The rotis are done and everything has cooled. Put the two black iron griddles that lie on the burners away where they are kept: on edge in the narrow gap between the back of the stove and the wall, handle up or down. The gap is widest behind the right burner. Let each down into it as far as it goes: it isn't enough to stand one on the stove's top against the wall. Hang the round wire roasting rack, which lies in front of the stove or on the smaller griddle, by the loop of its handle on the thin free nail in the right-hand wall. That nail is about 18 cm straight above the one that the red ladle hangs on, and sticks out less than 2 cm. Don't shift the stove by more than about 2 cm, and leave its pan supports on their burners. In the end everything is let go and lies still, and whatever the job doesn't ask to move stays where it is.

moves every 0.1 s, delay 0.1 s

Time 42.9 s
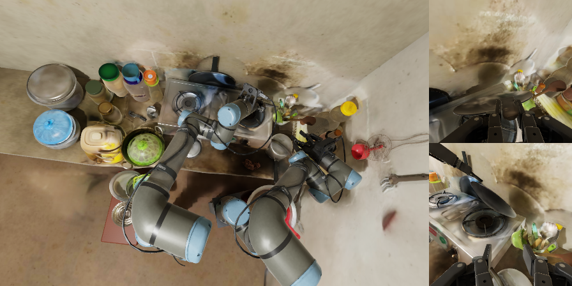C573 R621733330458548577588500547051 L573716367559558556578478441025

L504448505501498500490
L504448503501497499490
L507464505501492499490
L511476509501487498490
L516491512501483499490
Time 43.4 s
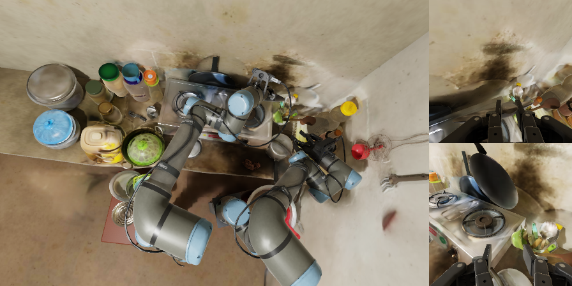C573 R621733330458548577588500547051 L576697370554558561582477448024

L516495514501482498490
L517498514501481498490
L516498514501480498490
L517497514501480498490
L517498514501480499490
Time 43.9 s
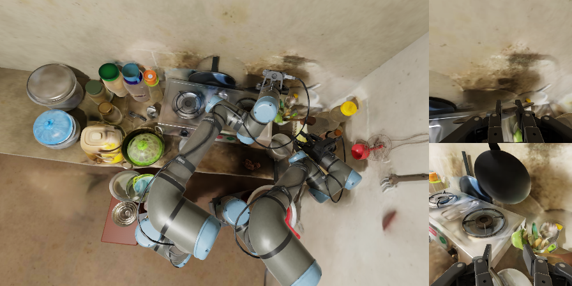C573 R621733330458548577588500547051 L583695376536556575593476474024

L514498512501484499490
L511499509501488499490
L505499504500494499490
L503498502
hold
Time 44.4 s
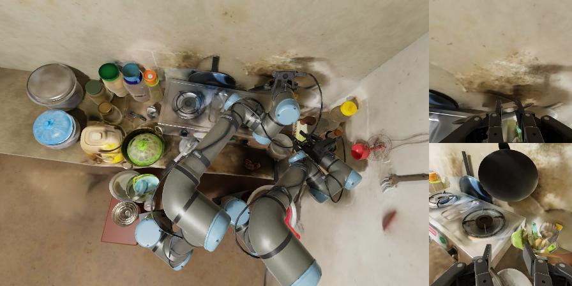C573 R621733330458548577588500547051 L588695380521555581596474493024

L500498501
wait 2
L502499508
L505500516501501500490
L509502531502502500490
L510505539503502500490
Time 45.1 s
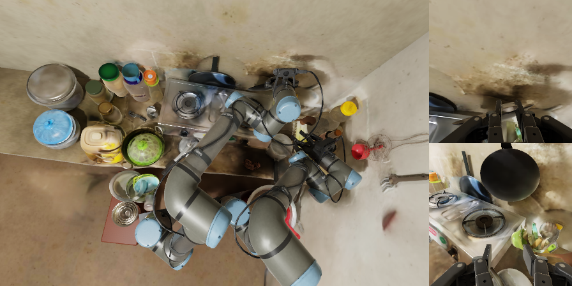C573 R621733330458548577588500547051 L589695384521555581596474492024

L512505545503502499490
L511506544503502500490
L510511538503504500490
L507519532503504500490
L504528521502506499490
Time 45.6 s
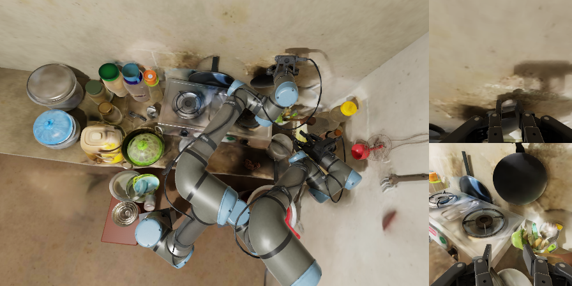C573 R621733330458548577588500547051 L594699402525551582596475487024

L503531516503507499490
L501532508503510500490
L501530505503511500490
L500528502502510501490
L500525501501509500490
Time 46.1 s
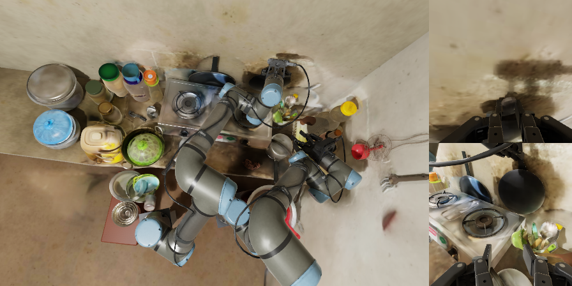C573 R621733330458548577588500547051 L595712408536547580593475473024

L500525501499506501490
L499527501498503501490
L500526500497501501490
L500526500497501501490
L500524501
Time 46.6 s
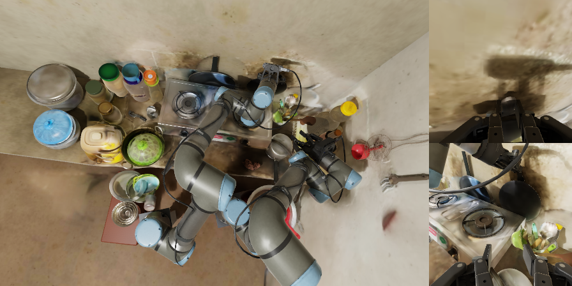C573 R621733330458548577588500547051 L596723408541549577591475467024

L500523502
L500519502501500500490
L500513502
L499507501
L500504500
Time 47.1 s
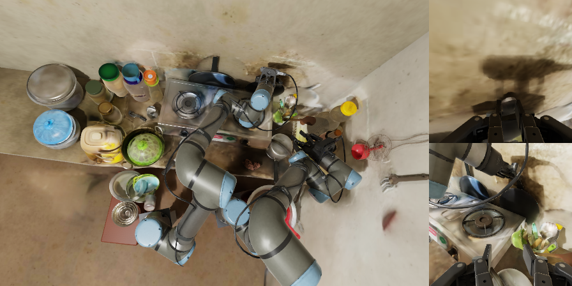C573 R621733330458548577588500547051 L596731408542549576591475467024

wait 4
L500501500
L499502500
L500503500
L500504500
L500503501
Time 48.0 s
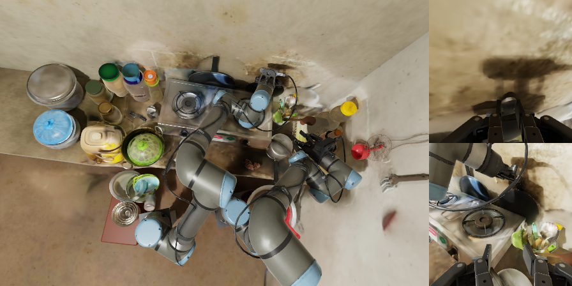C573 R621733330458548577588500547051 L596732408541550576591475467024

L500503500
L500503500
L500503500
L500503500
L500503500
